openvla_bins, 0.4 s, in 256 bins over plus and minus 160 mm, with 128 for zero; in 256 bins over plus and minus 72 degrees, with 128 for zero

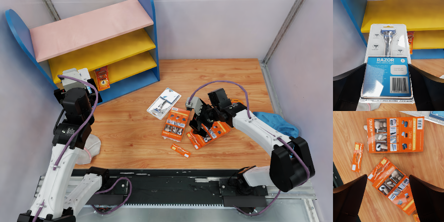R 140 59 928, -62 19 77, 35 -81 47, 90. L -329 -68 770, -42 -64 64, 90 -36 23, 81. Camera 961, -3 -50 -86

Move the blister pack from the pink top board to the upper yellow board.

128 128 128 128 128 128 254 128 128 128 128 127 128 113
